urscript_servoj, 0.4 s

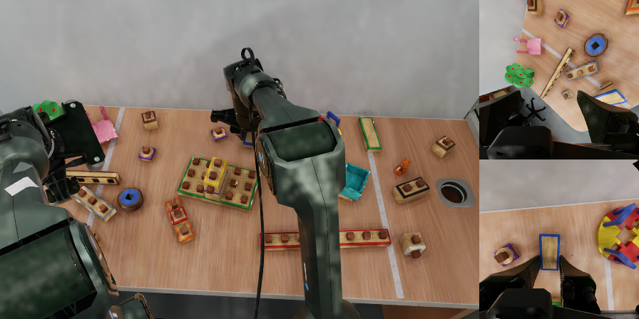R joints 18 125 -95 -9 57 30, 446 -25 29, 19 -5 -98, -12 -99 3, 31. L joints 32 77 -51 -1 41 91, 268 327 144, 40 25 -88, -74 -47 -47, 99. Camera -112 -31 712, 58 3 -81, 6 -100 0
servoj([0.3186, 2.1785, -1.6539, -0.1516, 1.0003, 0.5200]) # right
rq_move(177) # right
servoj([0.5618, 1.3485, -0.8944, -0.0116, 0.7098, 1.5894]) # left
rq_move(1) # left

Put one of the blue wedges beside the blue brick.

servoj([0.3778, 1.9073, -1.4471, -0.1802, 1.0323, 0.7088]) # right
rq_move(255) # right
rq_move(0) # left
